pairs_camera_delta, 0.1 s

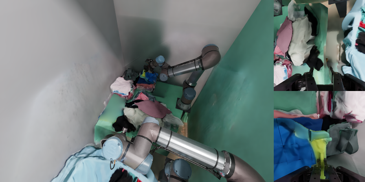R 102 -239 1380, -42 22 88, -83 -47 -28, 9. L -89 293 721, 0 25 97, -35 91 -24, 40. Camera 1101, 0 -66 -75

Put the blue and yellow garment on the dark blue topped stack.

R: position x=-35 y=+17 z=+41 rotation rx=-1.8 ry=+5.5 rz=-3.3 grip=-9 | L: grip=+1
